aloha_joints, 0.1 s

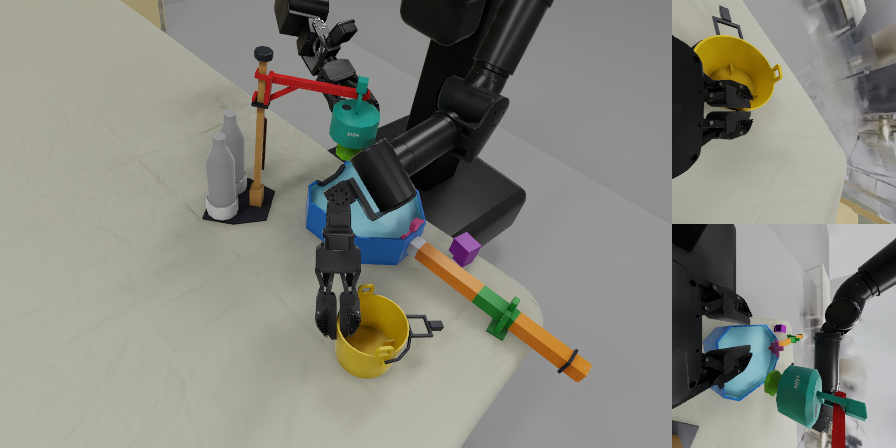R joints -19 -54 61 -128 -25 18 25, 230 61 198, 0 90 -44, 100 0 0, 40. L joints -34 7 -1 -59 41 32 59, 597 399 84, 37 57 -73, 76 -64 -11, 6. Camera 989 687 865, -52 -46 -72, -75 65 13
[-0.599, 0.127, -0.010, -1.032, 0.719, 0.551, 1.026, 0.07, -0.334, -0.938, 1.072, -2.241, -0.439, 0.312, 0.435, 0.49]

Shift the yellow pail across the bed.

[-0.599, 0.129, -0.010, -1.030, 0.720, 0.550, 1.026, 0.00, -0.334, -0.938, 1.072, -2.241, -0.439, 0.312, 0.435, 0.49]
